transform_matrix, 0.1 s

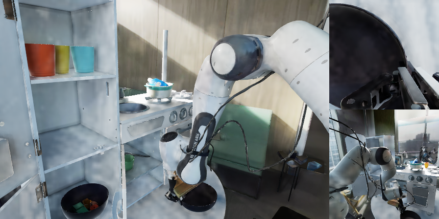R 535 -84 50, -3 -25 -97, 16 95 -25, 6. Camera 46 472 672, 72 -64 -27, -66 -75 4
matrix: -0.987 0.159 -0.029 0.535 0.161 0.954 -0.253 -0.084 -0.013 -0.254 -0.967 0.050; gripper: 0.006

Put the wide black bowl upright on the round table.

matrix: -0.984 0.177 -0.017 0.535 0.175 0.951 -0.254 -0.081 -0.029 -0.253 -0.967 0.045; gripper: 0.000
